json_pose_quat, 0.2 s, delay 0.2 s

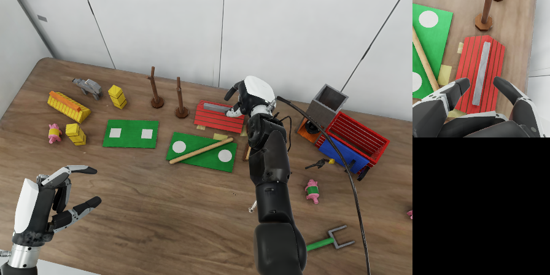R 649 4 69, 1 50 -87, 98 18 11, 32, tips -9 129 179, -6 182 173, -12 129 110, -34 125 105, -51 127 109. L 313 218 196, 50 -83 -25, 66 17 74, 50, tips 56 119 171, 51 191 164, 41 132 105, 62 129 97, 78 128 96. Camera 169 -42 764, 46 10 -88, 22 -98 0
{"right": {"position": [0.649, 0.004, 0.069], "rotation": [0.157, -0.608, -0.751, -0.203], "gripper": 0.032, "thumb": [-0.009, 0.129, 0.179], "index": [-0.006, 0.182, 0.173], "middle": [-0.012, 0.129, 0.110], "ring": [-0.034, 0.125, 0.105], "little": [-0.051, 0.127, 0.109]}, "left": {"position": [0.313, 0.218, 0.196], "rotation": [0.609, 0.642, 0.464, -0.049], "gripper": 0.050, "thumb": [0.056, 0.119, 0.171], "index": [0.051, 0.191, 0.164], "middle": [0.041, 0.132, 0.105], "ring": [0.062, 0.129, 0.097], "little": [0.078, 0.128, 0.096]}}

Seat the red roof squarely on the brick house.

{"right": {"position": [0.647, 0.017, 0.052], "rotation": [0.155, -0.605, -0.753, -0.205], "gripper": 0.038, "index": [-0.006, 0.181, 0.173]}, "left": {"position": [0.313, 0.219, 0.196], "rotation": [0.608, 0.642, 0.464, -0.049], "index": [0.052, 0.192, 0.164]}}
